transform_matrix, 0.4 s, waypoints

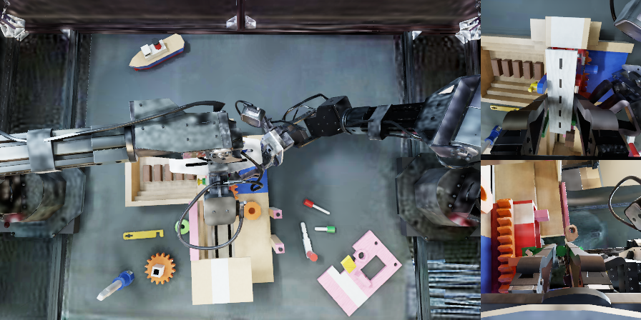R 32 11 125, -56 82 6, 10 0 99, 12. L 63 52 140, -8 12 -99, 11 -99 -13, 28. Camera 0 1 699, 12 0 -99, 1 -100 0
right matrix: -0.819 0.101 -0.565 0.032 -0.568 -0.005 0.823 0.011 0.080 0.995 0.061 0.125; gripper: 0.012
left matrix: 0.991 0.111 -0.078 0.063 0.120 -0.985 0.121 0.052 -0.064 -0.129 -0.990 0.140; gripper: 0.028

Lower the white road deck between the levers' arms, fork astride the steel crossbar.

right matrix: -0.820 0.093 -0.564 0.030 -0.567 -0.004 0.824 0.010 0.074 0.996 0.055 0.125; gripper: 0.000
left matrix: 0.992 0.082 -0.094 0.062 0.093 -0.989 0.115 0.052 -0.084 -0.123 -0.989 0.136; gripper: 0.000
